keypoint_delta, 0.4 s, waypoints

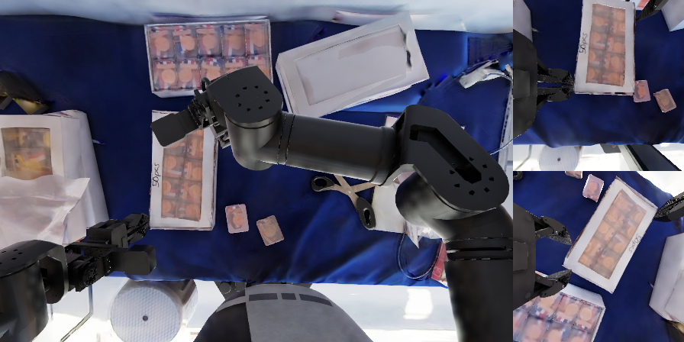R -105 717 53, -22 97 -11, -46 0 89, 64. L -281 722 -183, 19 98 10, 0 11 -99, 0. Camera 783, 0 100 -8, 100 0 0

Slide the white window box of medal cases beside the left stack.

R513480498496500501499500493 L496477501501501497501500506
